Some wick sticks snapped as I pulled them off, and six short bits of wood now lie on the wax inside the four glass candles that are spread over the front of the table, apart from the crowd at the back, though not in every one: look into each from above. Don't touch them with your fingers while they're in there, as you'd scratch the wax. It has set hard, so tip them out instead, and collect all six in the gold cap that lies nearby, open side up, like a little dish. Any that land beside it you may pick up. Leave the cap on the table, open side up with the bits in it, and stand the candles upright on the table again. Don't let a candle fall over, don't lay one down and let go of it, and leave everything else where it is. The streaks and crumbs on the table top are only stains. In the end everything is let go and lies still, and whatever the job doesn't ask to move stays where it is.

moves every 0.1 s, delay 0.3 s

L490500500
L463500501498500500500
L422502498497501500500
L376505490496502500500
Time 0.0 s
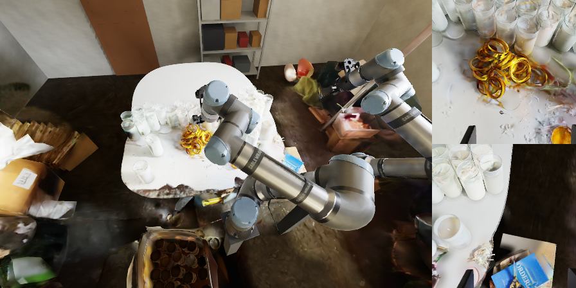C551 R644649449483587547595501532088 L487650401487587547596500527088

L389505489496502500500
L359512475496502500500
L392511477
L365520459
L397517465
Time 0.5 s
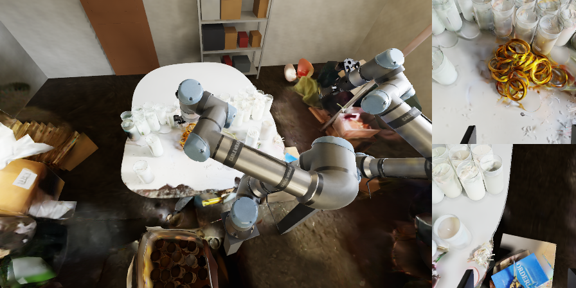C551 R644649449483587547595501532088 L467651401488589545597500526088

L374527445499501499500
L404522455
L390530439
L392534432500502499500
L416527444
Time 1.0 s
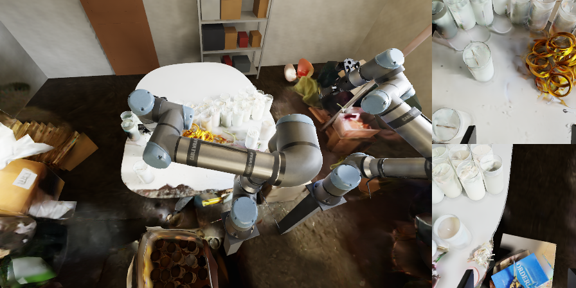C551 R644649449483587547595501532088 L428657391489590542597501525088

L432524451
L457516467
L474509480
L486505489
L493502494
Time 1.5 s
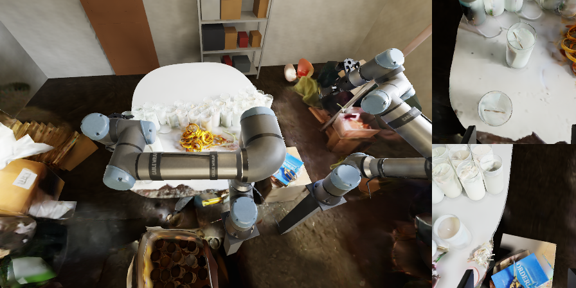C551 R644649449483587547595501532088 L400665374490590542597500523088

L496501497
L498500498
hold
hold
hold
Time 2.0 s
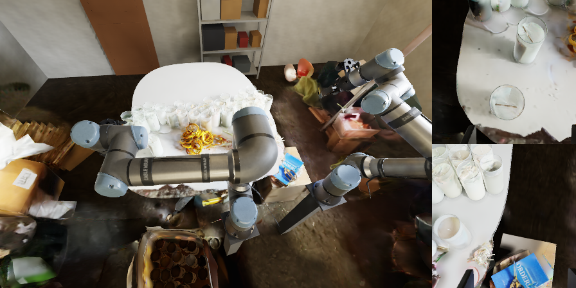C551 R644649449483587547595501532088 L396667371490590542597500523088

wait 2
L499506502502501500500
L495524504506504498500
L491549506513508497500
L487577509521511496500
L486600510529514496500
L488614510537513498500
L491618507542511501500
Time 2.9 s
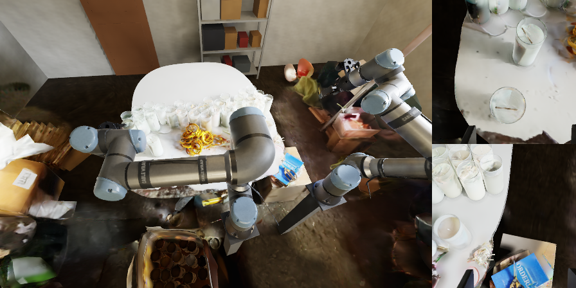C551 R644649449483587547595501532088 L394672371493588547598497520088

L495614504545506505500
L498603500544501509500
L501587497540496511500
L503569495534493511500
L503549494525493509500
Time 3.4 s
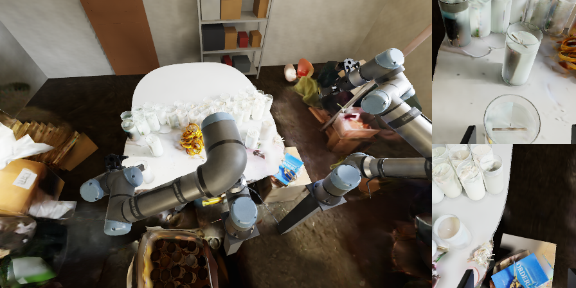C551 R644649449483587547595501532088 L390704374502565576600491505088

L503531495516494506500
L502518497509496504500
L502510498505498502500
L501505500
L501503500
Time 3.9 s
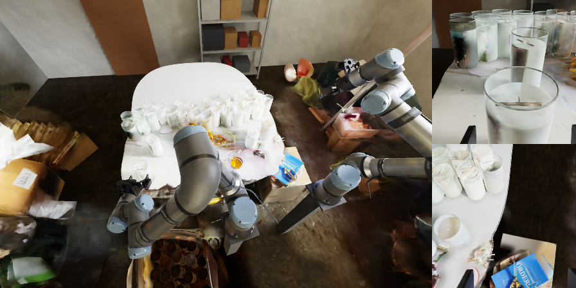C551 R644649449483587547595501532088 L391723373493537593600499508088

L501502500
hold
hold
hold
hold
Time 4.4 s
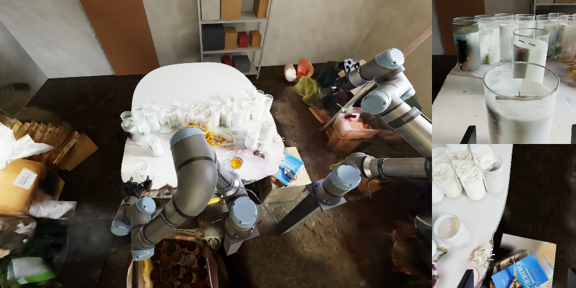C551 R644649449483587547595501532088 L391725372491534594600500509088

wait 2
L500502501
L500504503
L499508506
L499512509501500500500
L499515512502500500500
L498516515504500500500
L498516517505500501500
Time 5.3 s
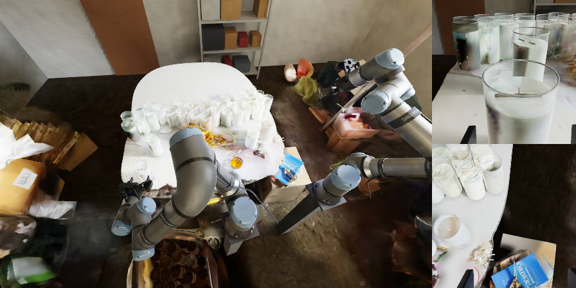C551 R644649449483587547595501532088 L391726373491534594600500509088

L498516518506500501500
L499512515504500501500
L499510515504500501500
L499509515503500501500
L499507514503500500500
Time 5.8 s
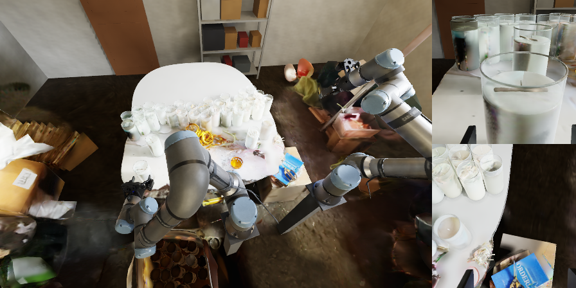C551 R644649449483587547595501532088 L390731377491530595600500509088

L499507514
L499506514
L499506513
L499505513
L499504513
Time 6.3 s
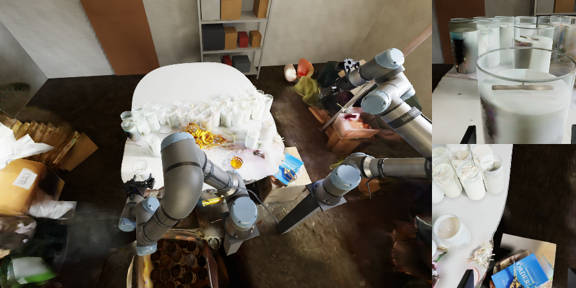C551 R644649449483587547595501532088 L390733381491527596600500509088

L499504512
L499503511
L499503510
L499502508
L499501506501500500460
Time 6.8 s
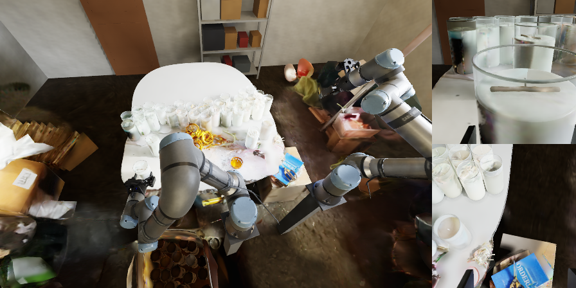C551 R644649449483587547595501532088 L390735384491527596600499509088

L500500504501500500460
L500500502501500500460
hold
L500498501500500501460
L500496501500500501460
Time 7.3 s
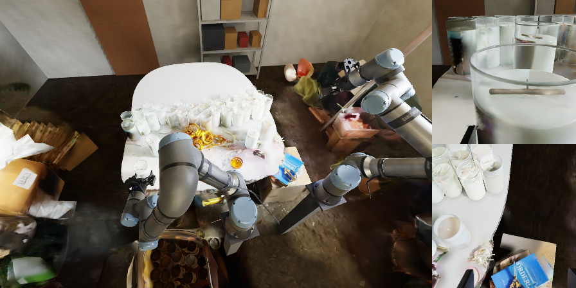C551 R644649449483587547595501532088 L390736386491526596600499509088

L500492501500500501460
L500487501
L500485500
L500485500
L500489500
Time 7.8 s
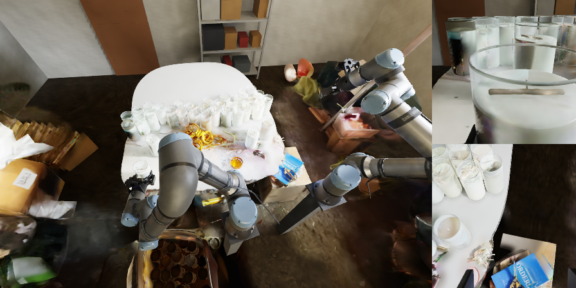C551 R644649449483587547595501532088 L390735387491526596600500509080

L500492500
L500494500
L500496500
L500497500
L500497500
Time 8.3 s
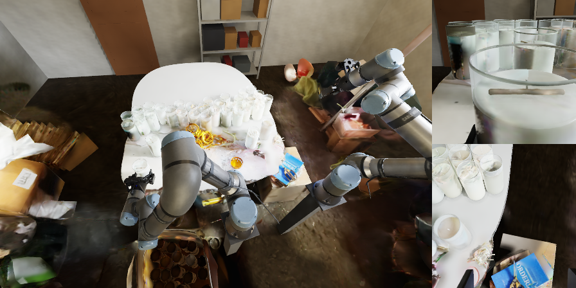C551 R644649449483587547595501532088 L390732387491526596600500509080

L499498500
hold
hold
hold
hold
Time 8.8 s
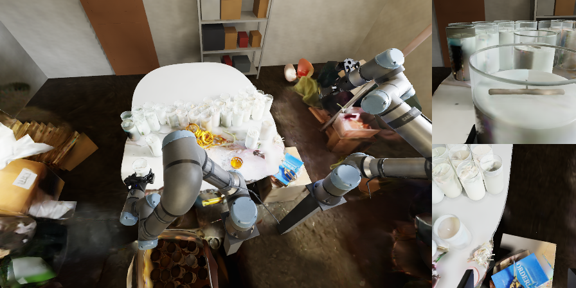C551 R644649449483587547595501532088 L390731387491526596600500509080

L507498506498502498490
L527490524493507493490
L558478546485514487490
L596466566476520481490
L586471557478518483490
L614465559471520481490
L588474541477515486490
L614469538470516485490
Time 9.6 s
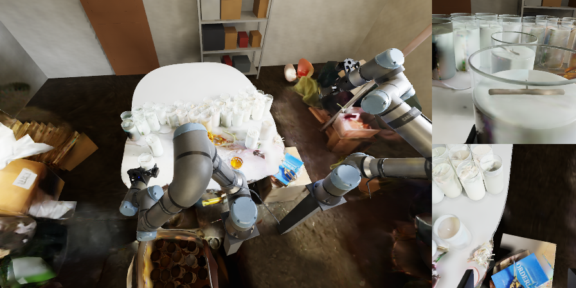C551 R644649449483587547595501532088 L401727396502536593600492500080

L633465529465516486490
L611472520471513490490
L619471510468512492490
L609474500470510495490
L592479495474508497490
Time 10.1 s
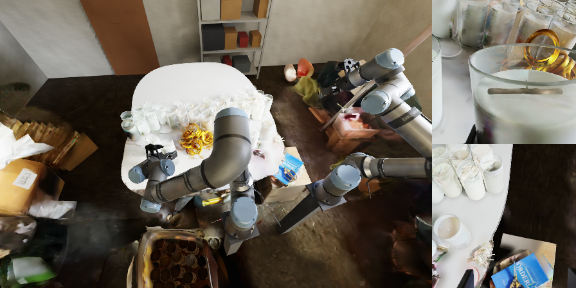C551 R644649449483587547595501532088 L433717410526558577596474488080

L566485494481506498490
L541492494488504499490
L523496496494502499490
L512499497497501499490
L506500498
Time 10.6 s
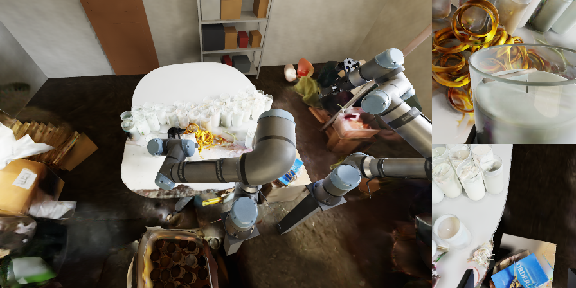C551 R644649449483587547595501532088 L462709411536575555593465487080

L504501499
L502501499
hold
hold
hold
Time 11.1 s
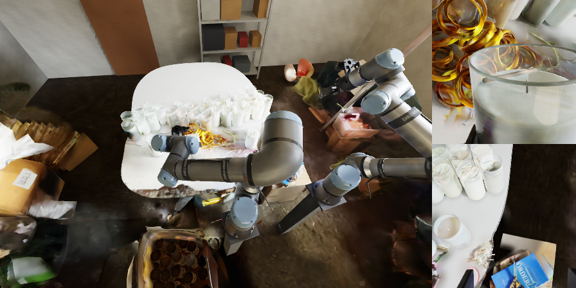C551 R644649449483587547595501532088 L466708410537577552592464487080

hold
L508504501498501500490
L533514501492504497490
L567528498483509495490
L604542489473514494490
L632553475465518495490
L610544475470515496490
L615546459466517500490
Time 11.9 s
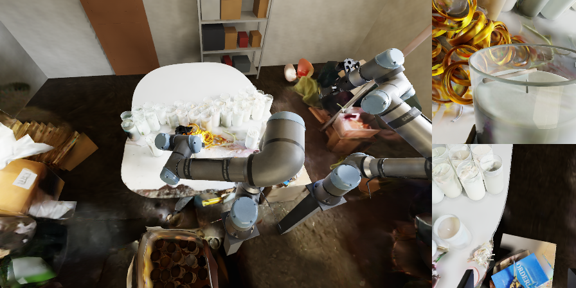C551 R644649449483587547595501532088 L474712410541579545591461486080

L611545446465518504490
L586535453472514504490
L581534445472515507490
L567529445475514509490
L552523452480512509490
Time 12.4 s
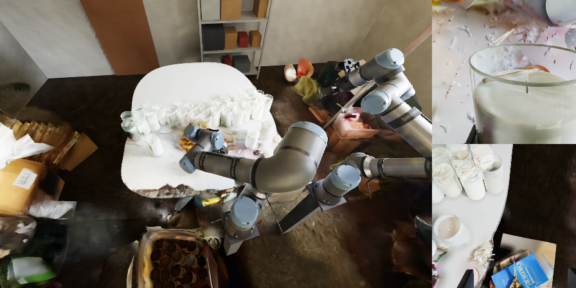C551 R644649449483587547595501532088 L509726401548587509587454486080

L536516464486508507490
L521509477491505505490
L510505488495503503490
L505502494498501501490
L502501497
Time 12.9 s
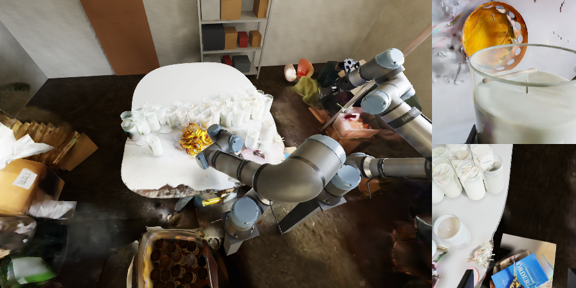C551 R644649449483587547595501532088 L528734386540590482589457485080

hold
hold
hold
hold
hold
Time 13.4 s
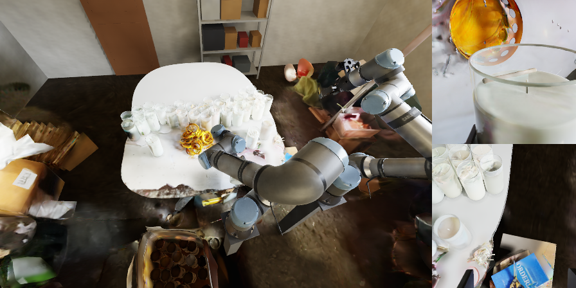C551 R644649449483587547595501532088 L530735384539590479589458485080

L499500501497500501490
L499501501494500501490
L499501501487500502490
L499500502482500502490
L499499503476500503490
L500497504473501503490
L500495506471501504490
L500493507470501504490
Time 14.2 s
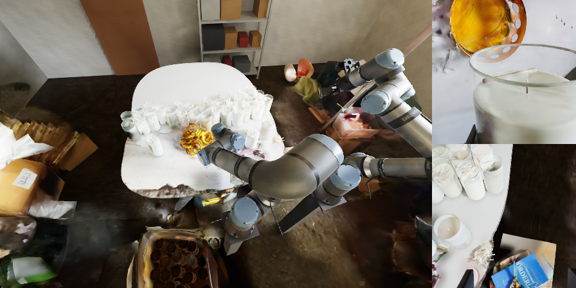C551 R644649449483587547595501532088 L530735384538588471590457489080

L500491510469500504490
L501489512469500504490
L501487514469500504490
L502487516470500504490
L502488515474501503490
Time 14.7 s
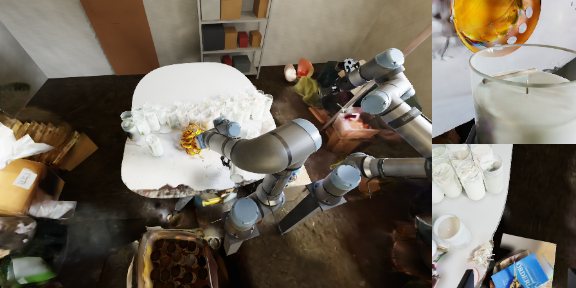C551 R644649449483587547595501532088 L530734385535577446591459501080

L501491513478501503490
L501493511482501502490
L501494509485501502490
L501495508488500502490
L501496506490500501490
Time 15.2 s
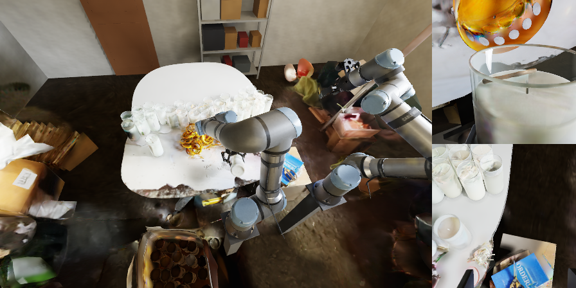C551 R644649449483587547595501532088 L530730389532559426593464512080

L501497505492500501490
L501498505492500501490
L501498505493500501490
L501498505493500501490
L500498505494500501490
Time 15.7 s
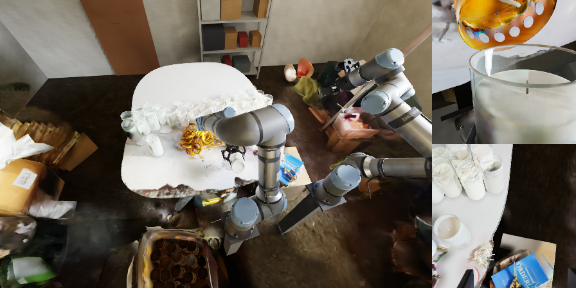C551 R644649449483587547595501532088 L530729391532550419593467516080

L500498504494501501490
L500498504494501501490
L501498504494501501490
L501498504494500501490
L501499504495500501490
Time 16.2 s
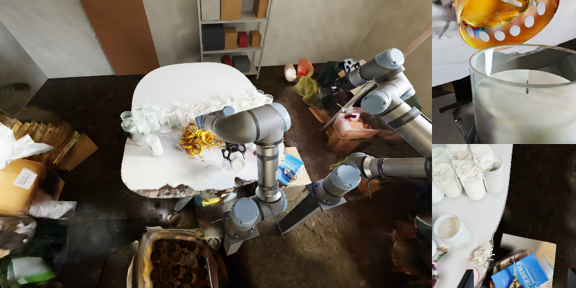C551 R644649449483587547595501532088 L530728393531545416593469518080

L501499504495500501490
L501499504495500500490
L501499504495500500490
L500499504495500500490
L500499503496500500490
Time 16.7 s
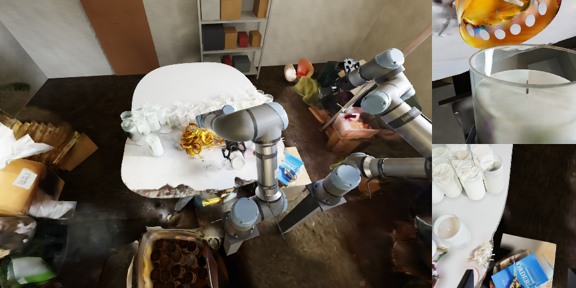C551 R644649449483587547595501532088 L531727394531541414594471520080

L500500502497500501490
hold
hold
hold
hold
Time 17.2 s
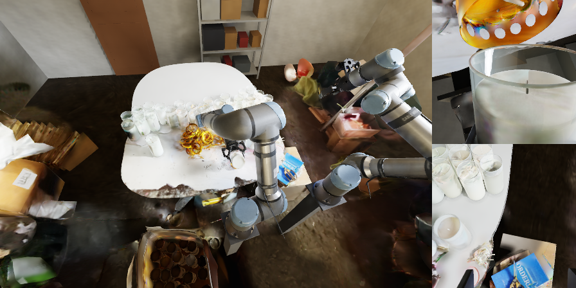C551 R644649449483587547595501532088 L531727395531537412594472521080

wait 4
L499499500502499498490
L493496502506495495490
L485493505513488491490
L475488508522481487490
L463484511532475485490
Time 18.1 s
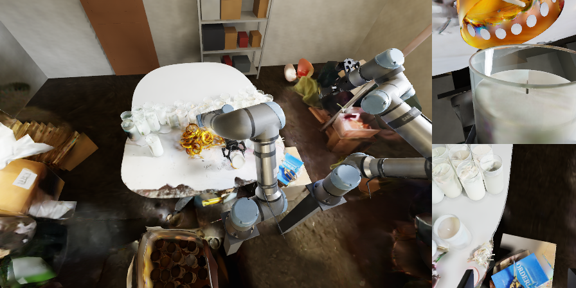C551 R644649449483587547595501532088 L531727395531536412594473521080

L451479515541470484490
L440475517550468485490
L429471518557467489490
L419467516562469495490
L413464513563471502490
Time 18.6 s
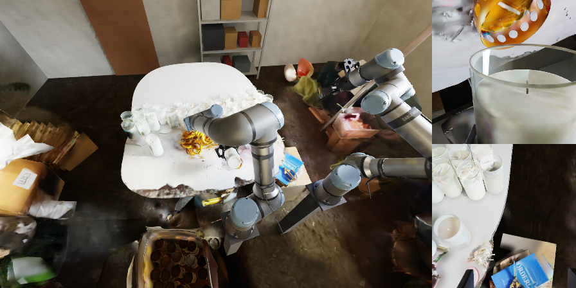C551 R644649449483587547595501532088 L522724398552550431584454530080

L409462508562474509490
L411462503557478514490
L418464498549482518490
L430468495540485518490
L448476494529489516490
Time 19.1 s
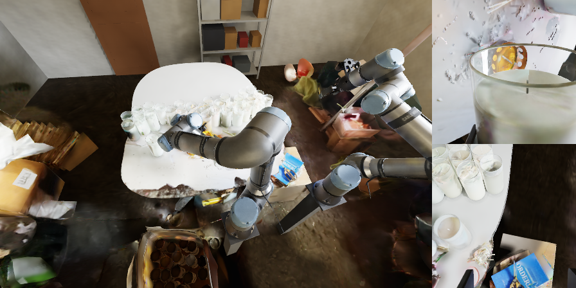C551 R644649449483587547595501532088 L499714402569571491572433519080

L466484495518493511490
L480491497510496507490
L490495498505498504490
L495498499503499502490
L498499500
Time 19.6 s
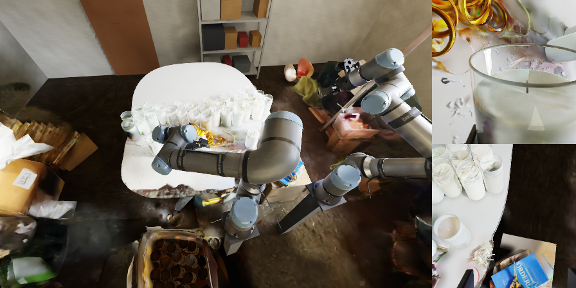C551 R644649449483587547595501532088 L481706402557577528580440505080

hold
L492502503503499500490
L473509510509497501490
L443519518519495503490
L407531523530491507490
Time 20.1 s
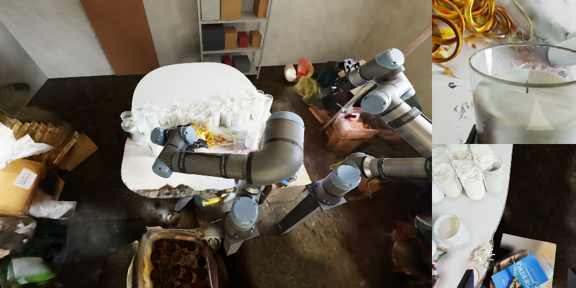C551 R644649449483587547595501532088 L478705401554578533581442504080

L373542521541487512490
L392535514534489511490
L373540502539486517490
L361542486541483524490
L387534484533486520490
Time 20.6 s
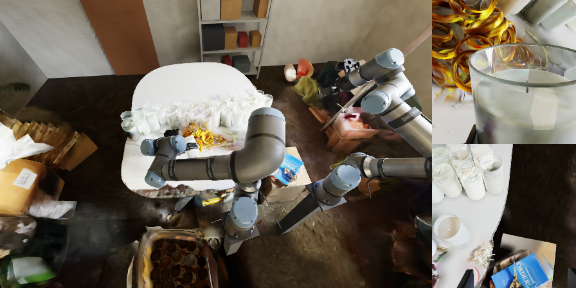C551 R644649449483587547595501532088 L459711407547570553584446496080

L377537468535482526490
L378536452534480530490
L404529458526484525490
L408528448525482527490
L422524447521483526490
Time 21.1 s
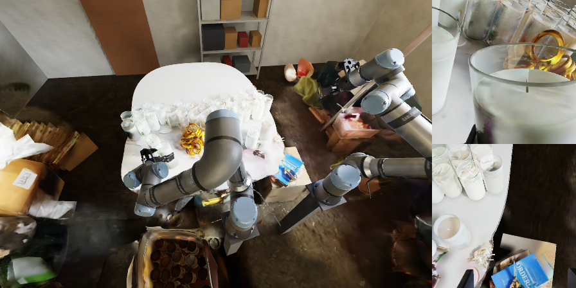C551 R644649449483587547595501532088 L422722404524551583594467493080

L438520453516485522490
L457514465511489516490
L475509478507493509490
L487505489504497505490
L494503495
